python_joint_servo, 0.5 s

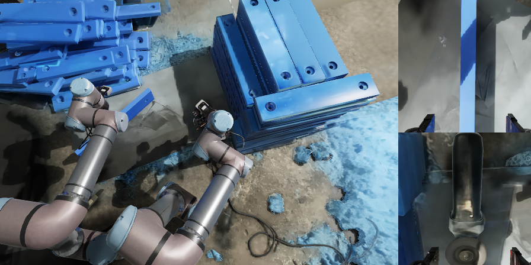R joints 39 -107 131 -129 -73 -46, 418 -384 185, 39 -1 -92, 3 100 0, 88. L joints 64 -74 95 -110 -90 37, 582 79 158, 0 0 -100, 88 48 0, 88. Camera 58 -217 1265, 27 -8 -96, -30 -95 0
right.servo_j([0.689, -1.865, 2.282, -2.257, -1.279, -0.795])
right.gripper.move(0.088)
left.servo_j([1.120, -1.294, 1.657, -1.927, -1.562, 0.637])
left.gripper.move(0.088)

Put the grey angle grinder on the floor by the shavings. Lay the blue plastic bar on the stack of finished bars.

right.servo_j([0.662, -1.787, 2.367, -2.396, -1.286, -0.814])
